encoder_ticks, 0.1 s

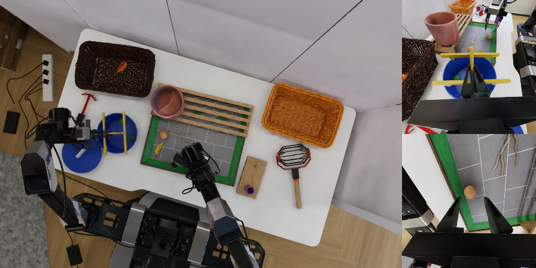R joints 41 136 -104 51 7 -38, 320 -36 71, 4 17 -98, 98 -20 1, 54. L joints 24 125 -70 44 -70 100, 347 306 143, 31 -89 -34, -95 -33 -1, 4. Camera 395 -37 1415, 3 1 -100, 27 -96 0
2519,3593,860,2628,2126,1618,54,2319,3475,1255,2551,1253,3184,4

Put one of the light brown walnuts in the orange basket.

2526,3617,924,2551,2125,1622,54,2319,3475,1256,2551,1253,3183,0
